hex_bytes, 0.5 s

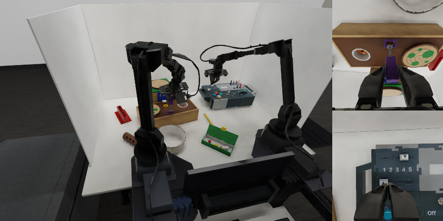R 325 519 1033, -7 94 32, 99 2 16, 0. L 28 475 762, -13 93 34, -94 -1 -34, 23. Camera 664, 0 59 81, 100 0 0

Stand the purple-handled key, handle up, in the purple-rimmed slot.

800800800800800800FFF8098168127E78067F5FF5
